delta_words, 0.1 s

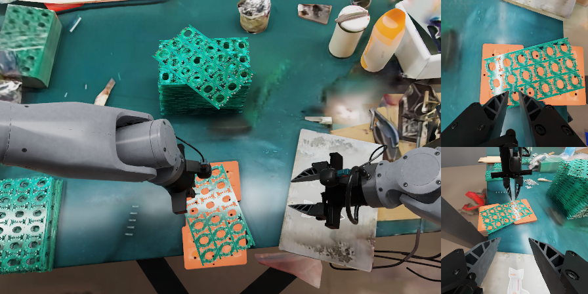R 149 733 218, -72 68 13, 18 0 98, 50. L -65 804 246, 25 97 2, 8 0 -100, 17. Camera 858, 0 92 40, 100 0 0

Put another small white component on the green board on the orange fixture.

R right 0 tipaway 0 open 1 L left 31 up 5 near 5 ccw 1 open 1
